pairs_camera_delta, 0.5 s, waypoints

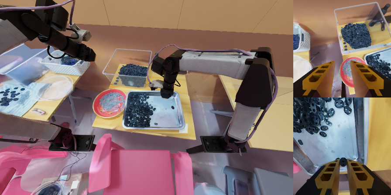R 113 -14 577, 0 56 83, 23 -81 55, 14. L -290 -204 484, 17 -2 99, 96 24 -16, 35. Camera 558, 0 -56 -83

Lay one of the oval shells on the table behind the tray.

R: position x=+48 y=-74 z=+57 rotation rx=-0.2 ry=-5.4 rz=-8.8 grip=-6 | L: position x=+0 y=+0 z=+0 grip=-1
